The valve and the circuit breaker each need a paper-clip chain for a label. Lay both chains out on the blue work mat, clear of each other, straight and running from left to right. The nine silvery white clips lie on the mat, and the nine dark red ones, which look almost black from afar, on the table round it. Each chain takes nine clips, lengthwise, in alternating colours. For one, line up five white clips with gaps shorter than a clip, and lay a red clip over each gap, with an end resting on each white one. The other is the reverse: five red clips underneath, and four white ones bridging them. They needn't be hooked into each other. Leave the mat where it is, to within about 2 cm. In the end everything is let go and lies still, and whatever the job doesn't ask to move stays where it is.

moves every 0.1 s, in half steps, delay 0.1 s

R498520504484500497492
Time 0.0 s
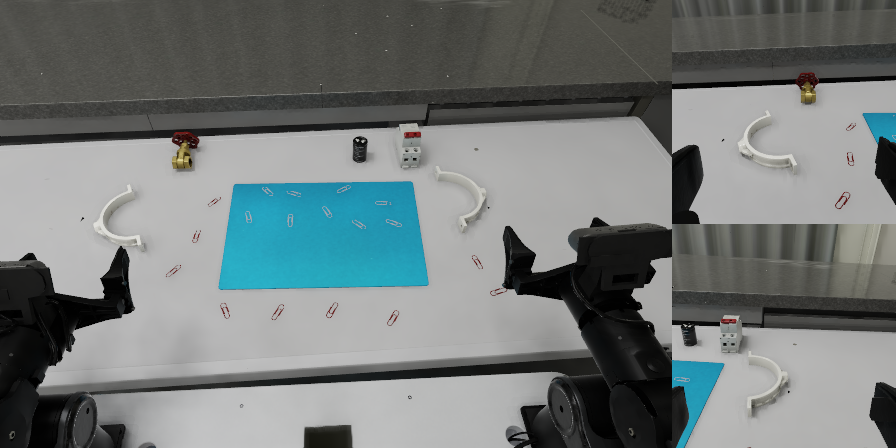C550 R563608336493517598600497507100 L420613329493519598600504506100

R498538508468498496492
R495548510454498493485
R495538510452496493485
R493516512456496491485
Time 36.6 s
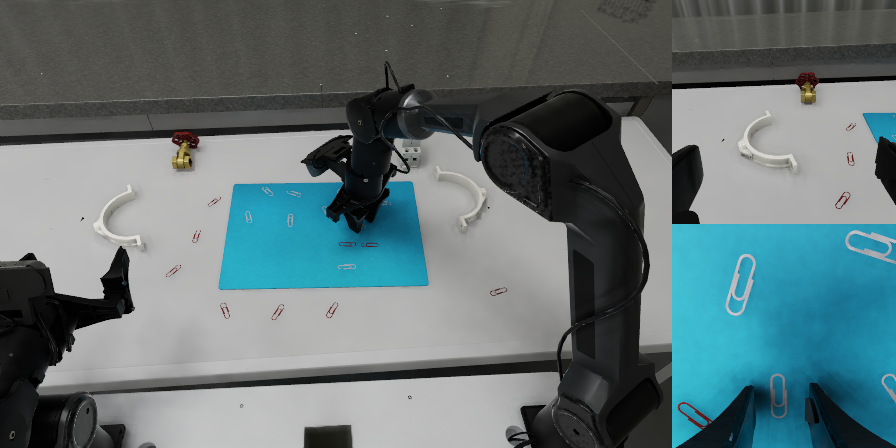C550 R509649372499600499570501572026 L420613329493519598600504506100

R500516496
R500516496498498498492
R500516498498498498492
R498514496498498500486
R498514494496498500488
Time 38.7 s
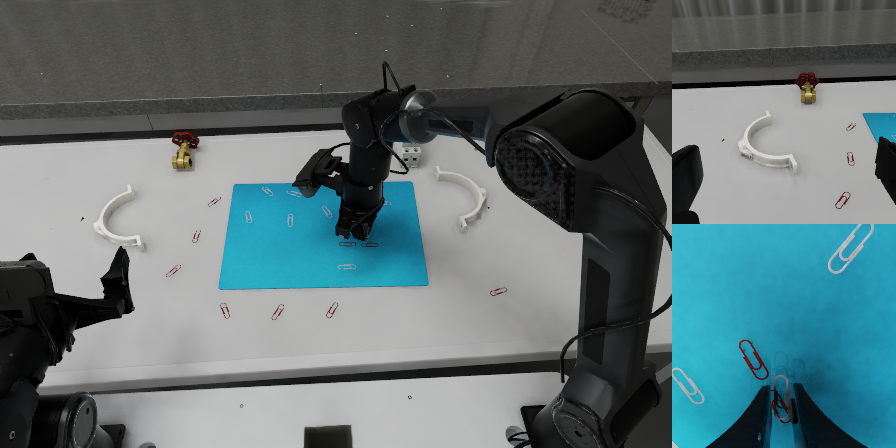C550 R508646363502600497542502591009 L420613329493519598600504506100

R496484492506468504492
R496482496504472504492
R496484500504468504492
R496484502504464504492
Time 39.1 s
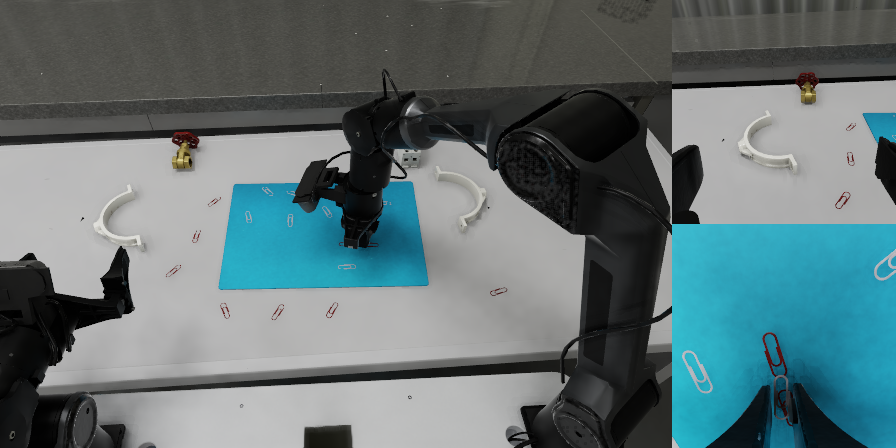C550 R508647361502600497526502597009 L420613329493519598600504506100

R498486502504458502492
R498486502504456502492
R498486502502470502492
R500486502502486502492
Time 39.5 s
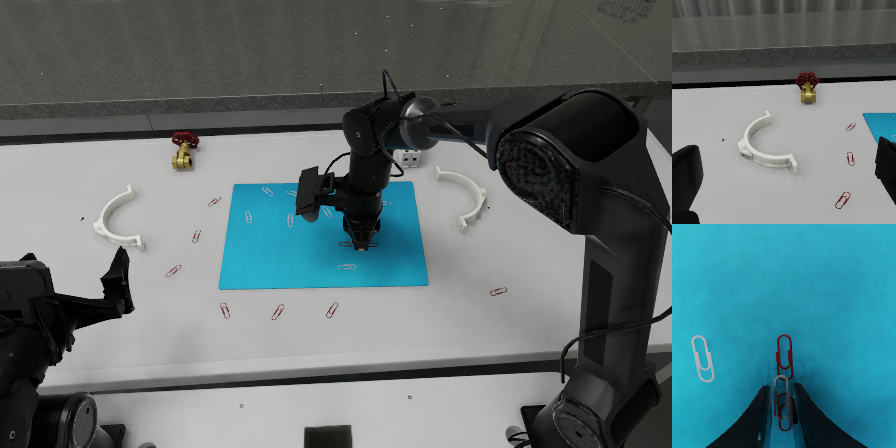C550 R508647360501600498503502600009 L420613329493519598600504506100

R500484502
R500486502
R500484504
R500484504
R500486502
R498486504
R498486504
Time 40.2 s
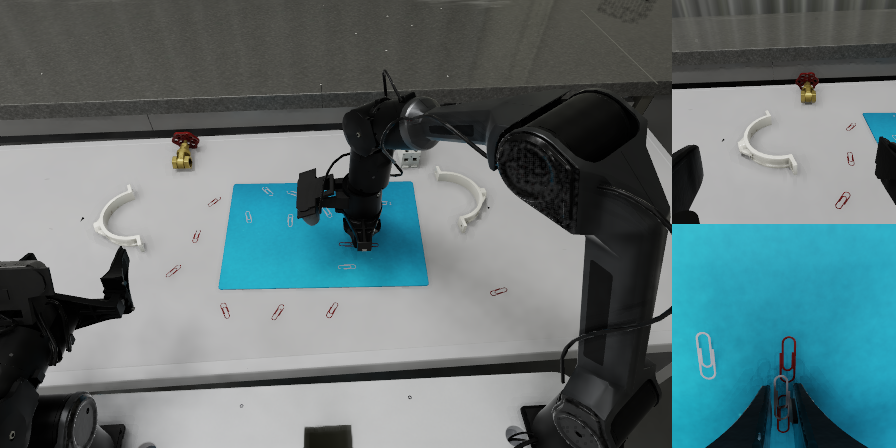C550 R508647360501600498499502600009 L420613329493519598600504506100

R498488504
R500494500
hold
hold
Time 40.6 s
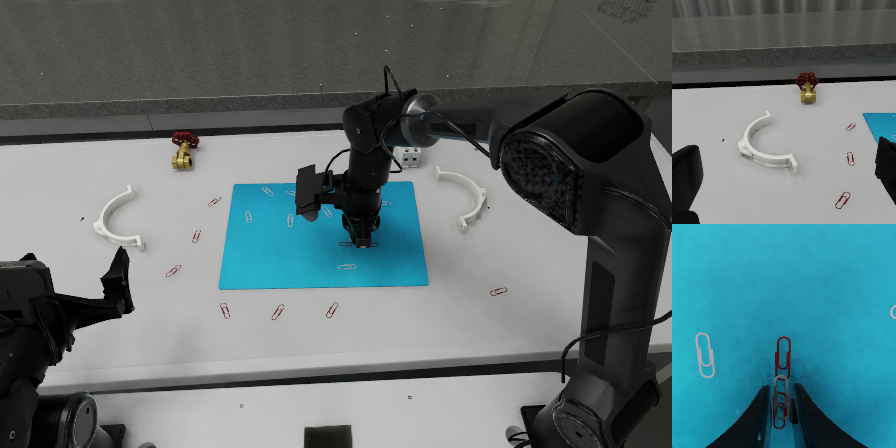C550 R507646361500600499499501600009 L420613329493519598600504506100

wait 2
R502506500
R502512502
R504518502
R504520502
R504518502
R502518500
R502516500
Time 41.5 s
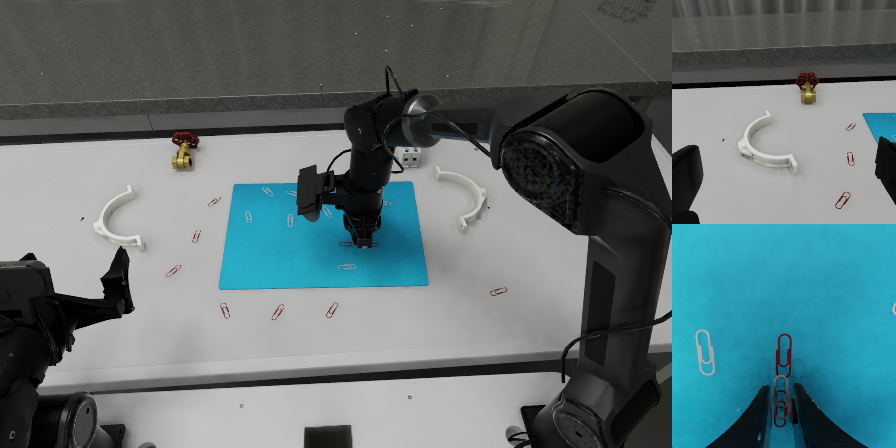C550 R508646361500600499499501600009 L420613329493519598600504506100

R502516500
R502516500
R502516500
R502514500
R502510500
R500504500
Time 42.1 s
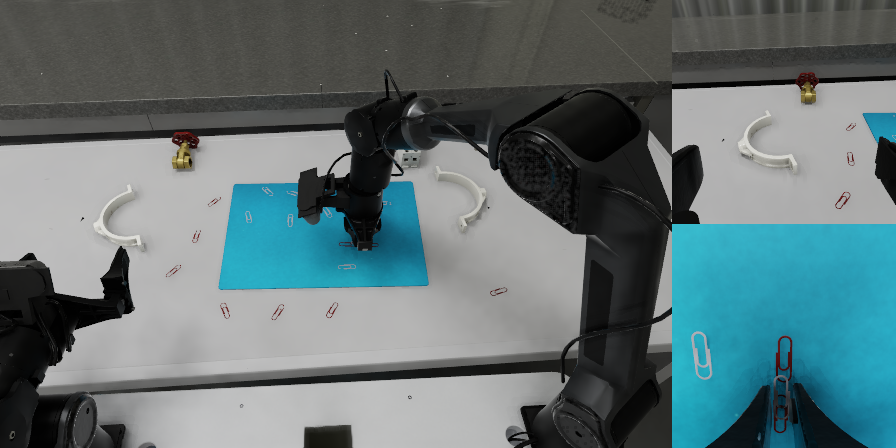C550 R508648361500600499499501600009 L420613329493519598600504506100

hold
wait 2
R500500500498500500514
R500500500498500500508
hold
